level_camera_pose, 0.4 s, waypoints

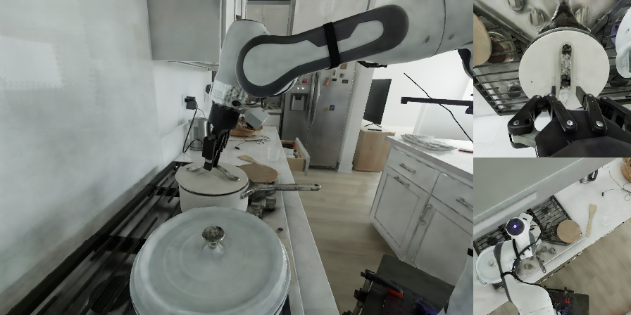R -62 222 539, -23 97 6, -28 -1 -96, 44. Camera 426, 1 35 94, 100 -3 0
R485555385477597506472499404044

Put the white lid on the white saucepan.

R485559385477597506472499404044
